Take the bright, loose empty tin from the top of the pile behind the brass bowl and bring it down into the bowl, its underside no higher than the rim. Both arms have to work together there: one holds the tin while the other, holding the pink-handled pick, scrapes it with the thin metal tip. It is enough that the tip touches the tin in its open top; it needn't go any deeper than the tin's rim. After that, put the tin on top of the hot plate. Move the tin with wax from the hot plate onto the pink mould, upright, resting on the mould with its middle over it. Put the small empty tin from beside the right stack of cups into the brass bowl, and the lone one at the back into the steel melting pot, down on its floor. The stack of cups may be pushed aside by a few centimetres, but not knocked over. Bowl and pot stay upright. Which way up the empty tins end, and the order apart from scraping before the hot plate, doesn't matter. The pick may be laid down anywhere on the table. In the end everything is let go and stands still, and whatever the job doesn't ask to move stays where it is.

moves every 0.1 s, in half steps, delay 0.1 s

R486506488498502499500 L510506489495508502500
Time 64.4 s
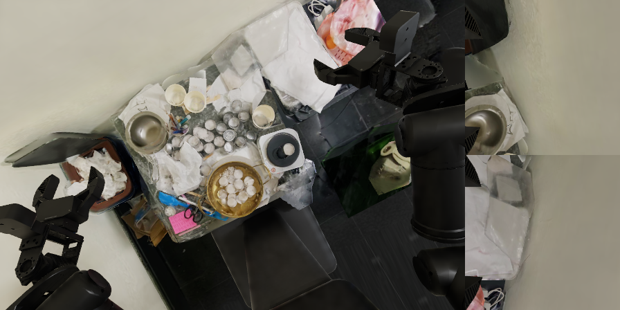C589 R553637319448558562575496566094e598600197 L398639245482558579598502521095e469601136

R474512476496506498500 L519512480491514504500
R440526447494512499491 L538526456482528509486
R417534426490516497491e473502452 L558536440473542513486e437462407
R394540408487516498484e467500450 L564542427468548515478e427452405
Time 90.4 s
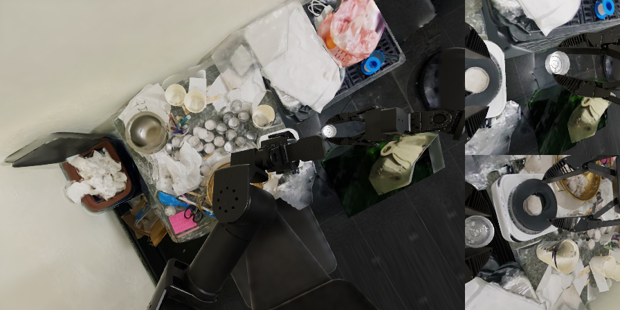C589 R566661268433574498497500600037e642546236 L543664254556582512520500402055e474599170

L500546504e486492520
L497542501e478492520
L491532500
L497518501
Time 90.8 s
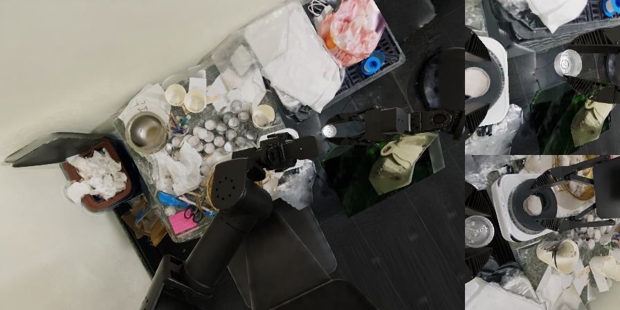C589 R566661268433574498497500600037e642546236 L544671255557582512521500402050e472599173

L498508499
L502502501e483494511
Le479492514
L493504501501502503477
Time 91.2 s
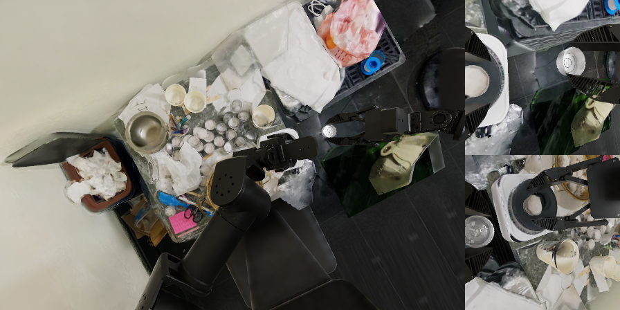C589 R566661268433574498497500600037e642546236 L544673255557581512521500402050e471598175

L497502501500500500477
L498502499500500500483
L498502499500500500491
L498502499500500500491
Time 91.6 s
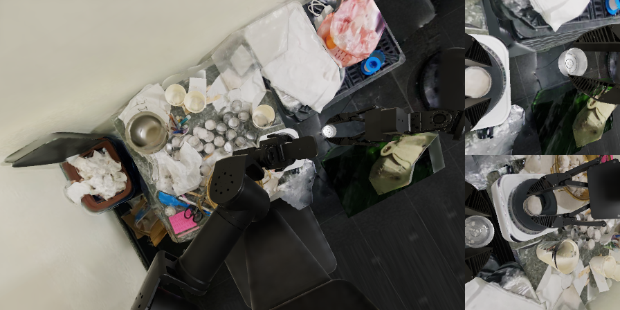C589 R566661268433574498497500600037e642546236 L544673255557582512520500402038e470597176

L498502499500500500491
L495490497
L491478495
L477462484500498500490
L464452475
L436466454501494498490e426500447
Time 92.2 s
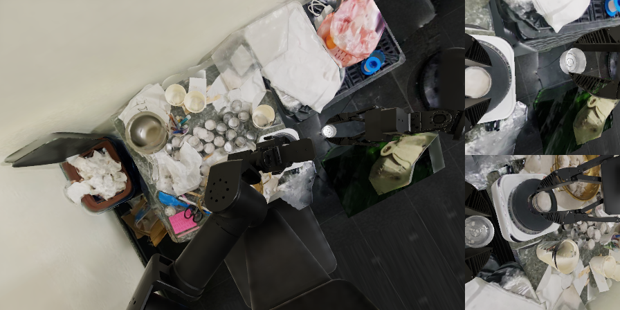C589 R566661268433574498497500600037e642546236 L539668253556582512521500402038e465598172

L416482439501492498490e414496427
R491502495 L397498425500492500490
R481502488 L400498424501490498490
R455500475 L397500425500490500490
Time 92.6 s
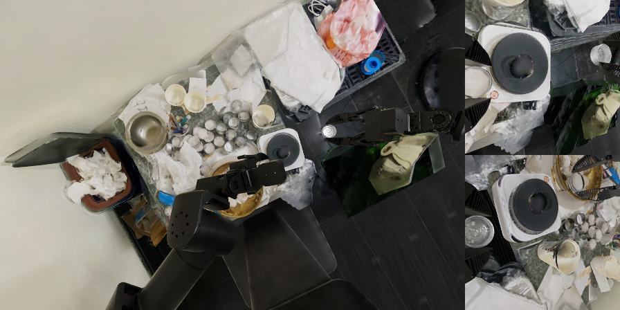C589 R566661268433574498498500600037e642546236 L523666242556582515526500403038e451597159

R436502463 L398498423500492500490
R424500455 L395500424501490498490
R424500455 L395502424500490500490
R430508457 L393502423500490500490
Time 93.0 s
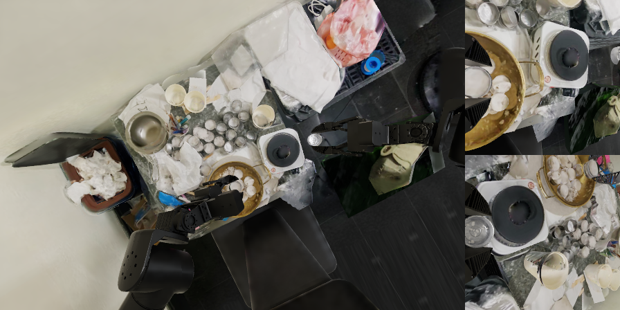C589 R554662261434575499498500600037e641549237 L498666224554582519534500406038e435588137

R437516461 L395500424500492500490
R455528470 L392504422499492502490
R467536481 L395504424500490500490e463426436
R485536490 L396516422498492499490e473434448
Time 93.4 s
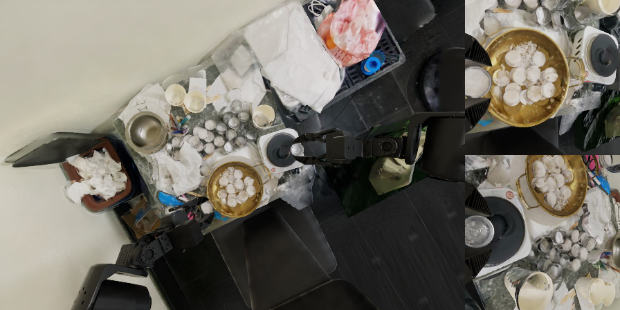C589 R543665254433574498498500600037e638555237 L479666211553581523539501408038e425576123

R492532494 L398528423497492501490
R497522496 L410548434499494502490
R497512496 L424564441
R499506497 L453568460
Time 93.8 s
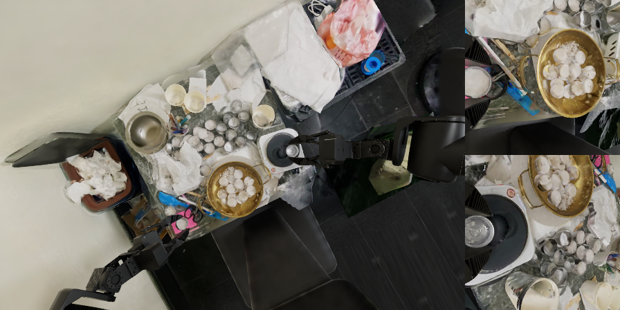C589 R541671254433574498498500600037e635561236 L459671197552581526543501410038e420565116

R498502495 L474566476
R498502495 L494548495
R498502495 L496536498
R498500495 L501520503
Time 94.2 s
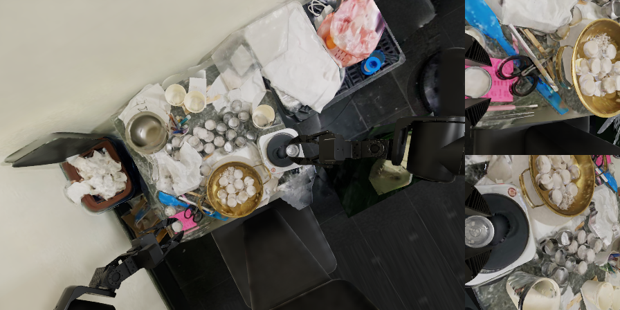C589 R542672254433574499498500600037e635561236 L452684191552582525544500410038e424571117

R497500496 L502512501
L504504502
L504502502
L504500502
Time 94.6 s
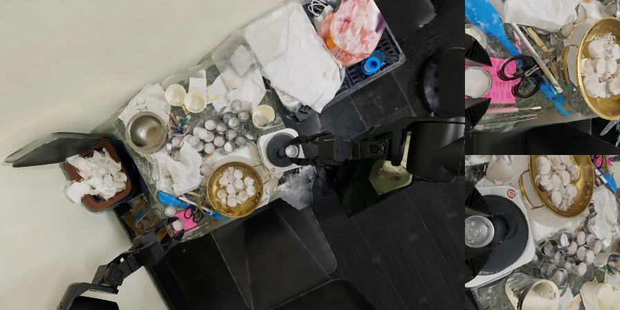C589 R541672253433574498498500600037e635561236 L452687191552582526544501410038e425573118

L504500502
L504500502
L504498502
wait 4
R500500500500502500516 L502498501500500500514
R500498500500502500516 L500498500498500499513
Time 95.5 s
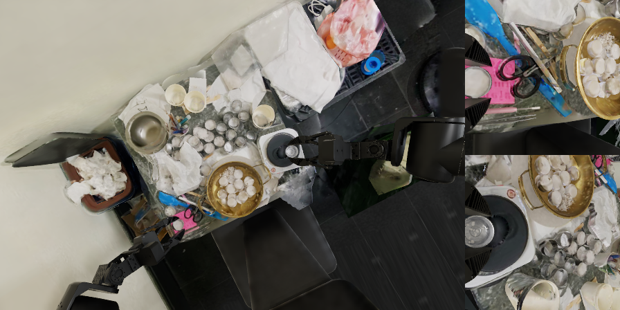C589 R541672253433574499498500600038e635561236 L452687191552581526544501410039e425573118

R500480500500502500513 L500484500498500499510
R501464503500502500505 L498470504
R490442511497510496500 L506440519501496489500
R477424522498518495500 L511420531498492481500
